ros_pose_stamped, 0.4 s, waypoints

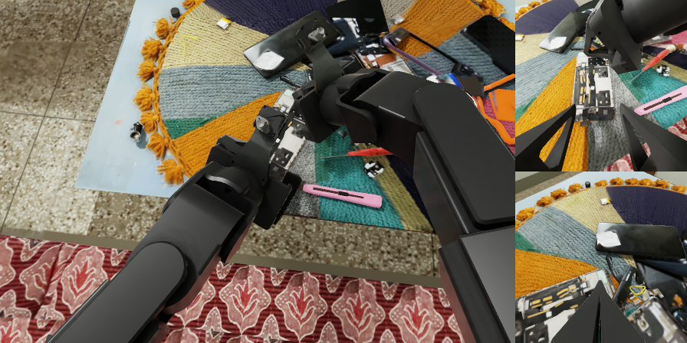R 615 -134 24, 53 48 -70, 66 -75 -1, 0. L 504 -91 31, 66 -36 -66, -50 -87 -3, 64. Camera 331 -86 452, 35 2 -94, 3 -100 -1
right_pose: {position: {x: 0.6146, y: -0.1338, z: 0.0238}, orientation: {x: -0.863, y: -0.323, z: -0.361, w: 0.141}}
right_gripper: {position: 0.0000}
left_pose: {position: {x: 0.5045, y: -0.0906, z: 0.0313}, orientation: {x: 0.877, y: -0.242, z: 0.404, w: 0.094}}
left_gripper: {position: 0.0638}

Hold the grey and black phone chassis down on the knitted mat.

right_pose: {position: {x: 0.6143, y: -0.1332, z: 0.0201}, orientation: {x: -0.863, y: -0.322, z: -0.363, w: 0.140}}
left_pose: {position: {x: 0.5030, y: -0.0916, z: 0.0219}, orientation: {x: 0.877, y: -0.247, z: 0.402, w: 0.096}}
left_gripper: {position: 0.0650}
